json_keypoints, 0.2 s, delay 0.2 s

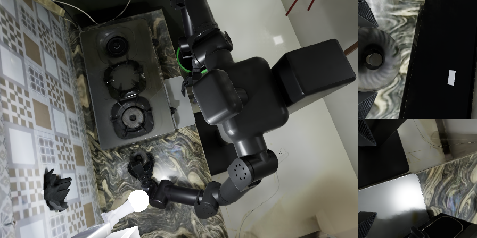R 46 -211 81, 20 58 -79, 94 -33 -1, 101. L 457 19 12, 13 -73 -68, -98 -18 0, 101. Camera 256 168 1394, -7 -21 -97, -96 30 0
{"right": {"points": [21.4, -280.7, 175.5, -11.5, -190.7, 81.2, 102.5, -231.1, 80.5]}, "left": {"points": [441.4, 106.2, 92.7, 397.4, 8.5, 11.6, 516.5, 29.8, 11.7]}}

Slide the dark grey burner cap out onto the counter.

{"right": {"points": [21.6, -280.7, 175.5, -11.1, -190.9, 81.3, 102.4, -230.9, 80.6]}, "left": {"points": [441.6, 113.5, 98.5, 418.0, 18.6, 18.2, 497.0, 32.6, 18.6]}}
